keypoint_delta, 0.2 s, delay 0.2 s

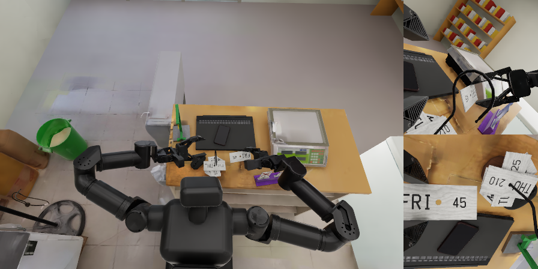R 245 1138 483, -39 79 47, -11 -55 83, 55. L 18 1071 511, 91 24 34, 5 75 -66, 82. Camera 1255, 0 88 48, 100 0 0

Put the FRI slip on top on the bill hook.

R476490547464423601480391536 L546469525478512573500460494
